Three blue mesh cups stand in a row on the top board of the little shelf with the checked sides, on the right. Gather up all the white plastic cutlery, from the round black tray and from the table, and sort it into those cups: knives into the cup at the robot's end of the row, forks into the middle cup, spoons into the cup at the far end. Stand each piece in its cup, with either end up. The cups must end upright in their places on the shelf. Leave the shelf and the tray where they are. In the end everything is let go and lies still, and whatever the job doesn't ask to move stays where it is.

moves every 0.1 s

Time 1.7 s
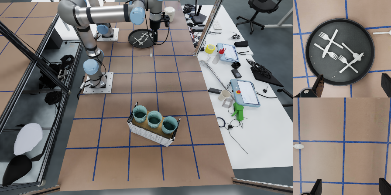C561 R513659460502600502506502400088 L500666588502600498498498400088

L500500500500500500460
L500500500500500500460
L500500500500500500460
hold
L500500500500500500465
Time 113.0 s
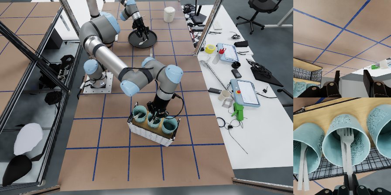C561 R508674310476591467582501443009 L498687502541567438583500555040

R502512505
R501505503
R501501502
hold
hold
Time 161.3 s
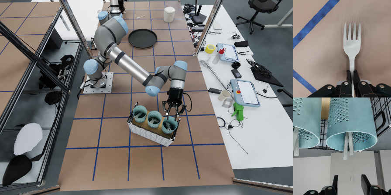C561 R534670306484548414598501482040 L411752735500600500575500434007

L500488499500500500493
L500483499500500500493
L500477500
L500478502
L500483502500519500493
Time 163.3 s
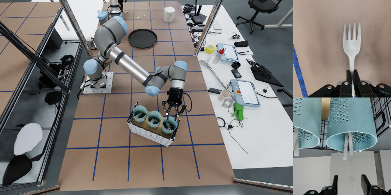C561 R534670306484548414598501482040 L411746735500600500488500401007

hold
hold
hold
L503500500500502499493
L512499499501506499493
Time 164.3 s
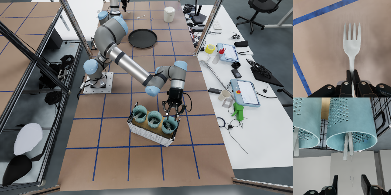C561 R534670306484548414598501482040 L426743734503600504467505406007

L623480462511554494493
L599483467509544495493
L609480455510549494493
L619477440511554493493
L596482449509544494493
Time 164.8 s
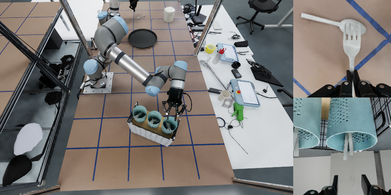C561 R534670306484548414598501482040 L460738723513599510426517435007

L610477431511552493493
L619473411513559492493
L596477424511549493493
L606472402513557491493
L577479424509542493493
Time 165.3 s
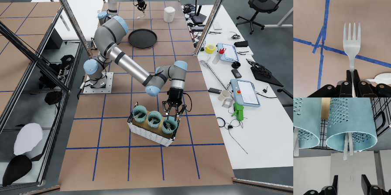C561 R534670306484548414598501482040 L492730701526596511405528484007

L587474399512551491493
L565480420509539493493
L576473391512550491493
L557479414509539493493
L565472382512550490493
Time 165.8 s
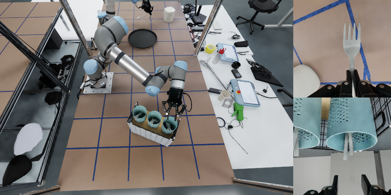C561 R534670306484548414598501482040 L514724673538592506411535531007

L548478408510539492493
L553471375513550489493
L539477402510538491493
L540470370512549487493
L529476399509537490493
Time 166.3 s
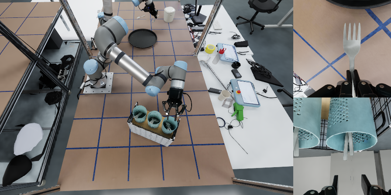C561 R534670306484548414598501482040 L529716641548588497438536570007

L527470368512547487493
L518477398509536490493
L514470369512546486493
L508477399509535489493
L501470373511544485493
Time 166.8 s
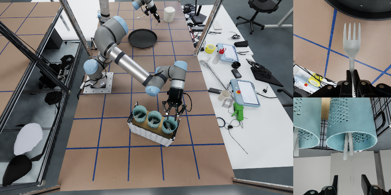C561 R534670306484548414598501482040 L536708607554583484478532592007

L491466353512550482493
L490471378509541485493
L480468365510545482493
L482477402507533487493
L473474391508536485493
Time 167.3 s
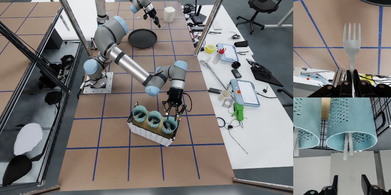C561 R534670306484548414598501482040 L533699569556576468524523594007

L465472385508539483493
L457470378508541481493
L464475404506533485493
L461476411505531485493
L462479423505527487493
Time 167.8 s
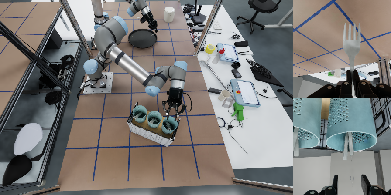C561 R534670306484548414598501482040 L523692538553570453559509580007

L465482433504524488493
L471486447503519491493
L480490465502513493493
L488494479501507496493
L494497489501504498493
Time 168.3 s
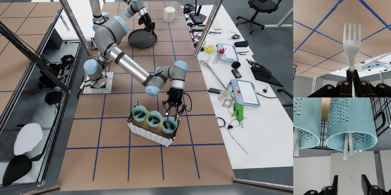C561 R534670306484548414598501482040 L516688524550567446572501569007

L497498494
L498499497
hold
hold
hold
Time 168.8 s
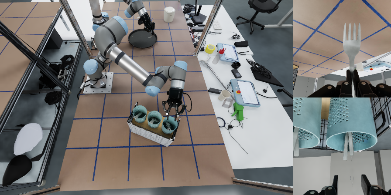C561 R534670306484548414598501482040 L515687522550567445573501568007

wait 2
R507501508502499499500
R527506533505493499500
R555513573512485498500
R582519625519476497500
R572517613517479497500
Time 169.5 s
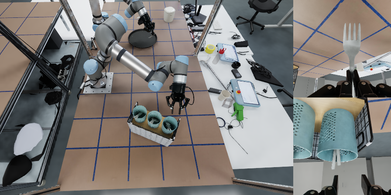C561 R545673321493556417600501492040 L515687522550567445574501568007

R553512589513484498500
R559516625518480499500
R543512599514485499500
R554519663522476500500
R540515634518481501500
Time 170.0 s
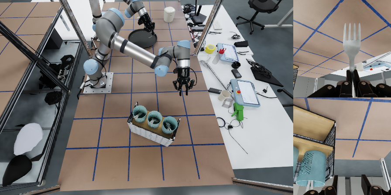C561 R561678356509569428599499513040 L515687522550567445573501568007

R529511604514485501500
R525514655520480503500
R517510624516485502500
R512507601513488502500
R501509658520482505500
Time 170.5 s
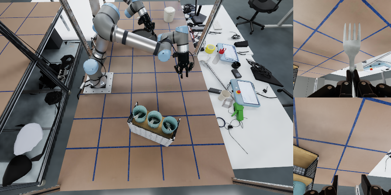C561 R568682395519581444596498530040 L515687522550567445573501568007

R498507627516485504500
R496505604514488504500
R478506656520483507500
R479504624516487506500
R481502601513489505500
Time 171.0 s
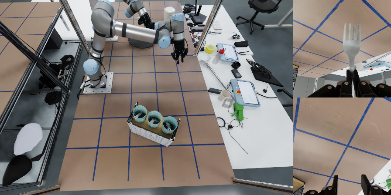C561 R565684434521590462590497544040 L515687522550567445573501568007

R458501646518485509500
R464500616514488508500
R434498664520483513500
R444497629516487511500
R455497597512490508500
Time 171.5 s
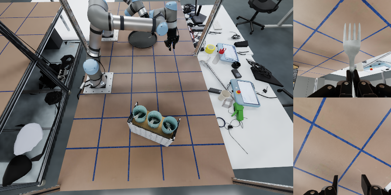C561 R551685473516597481583498556040 L515687522550567445573501568007

R435493615514489511500
R417490627515487514500
R427491608513489512500
R422489605512489512500
R436490580510492510500
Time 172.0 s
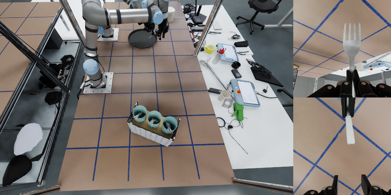C561 R530683506505600495576499565040 L515687522550567445573501568007

R454492556507495507500
R470495535504497505500
R484496518502499502500
R492498509
R496498504
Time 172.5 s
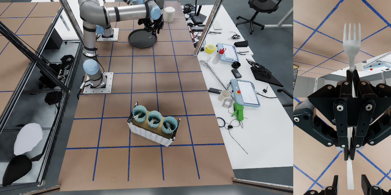C561 R521681517500600500574500567040 L515687522550567445573501568007

R498499502
hold
hold
hold
hold
hold
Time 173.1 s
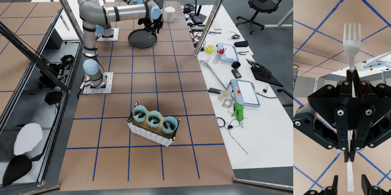C561 R520681517500600500574500567040 L515687522550567445573501568007

R501500499500500500460
R501500499500500500460
R501500499500499500460
hold
R501500499500500500471
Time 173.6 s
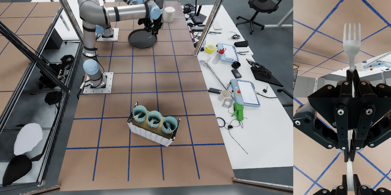C561 R520681517500600500574500568012 L515687522550567445573501568007

R501500500500500500486
R500500500500500500491
R500500500500500500491
R500500500500500500491
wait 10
L500500500500500500533
L500500500500500500533
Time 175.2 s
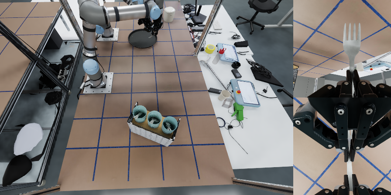C561 R520681517500600500574500568009 L515687522550567445573501568007

L500500500500500500533
L500500500500500500533
L500500500500500500523
L500500500500500500508
hold
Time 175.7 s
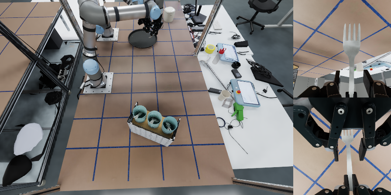C561 R520681517500600500574500568009 L515687522550567445573501568040

hold
R504499494500501500491
R515497477499505500491
R532493449498510499491
R550488414497517499491
R565484375495524498491
R554487392496521498491
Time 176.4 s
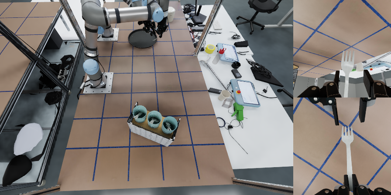C561 R531678499501600498581500558009 L515687522550567445573501568040

R557483362495525498491
R540488395496519498491
R542483359495525498491
R530487390496520499491
R530482348494526499491
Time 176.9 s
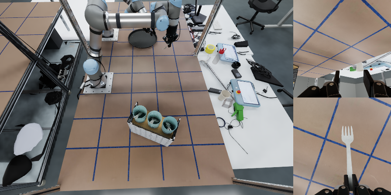C561 R546674463503600493593500538009 L515687522550567445573501568040

R520486381496521499491
R514481338494527499491
R508485373495521500491
R497480332494528500491
R494484370495522500491
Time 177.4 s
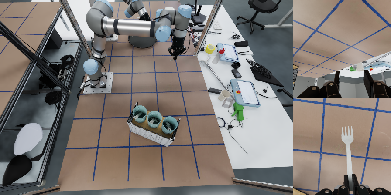C561 R551668420501599487599501514009 L515687522550567445573501568040

R479479333494529500491
R480484371495522500491
R461479338494528501491
R466484376495522501491
R447479349494527501491
